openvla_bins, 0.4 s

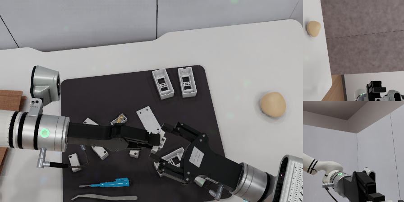R 20 71 561, -90 -43 -1, 39 -82 42, 52. L 0 67 558, 98 12 15, 19 -37 -91, 20. Camera 789, 0 -46 -89

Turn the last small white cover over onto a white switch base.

150 137 132 125 131 127 215 116 125 135 131 123 131 0
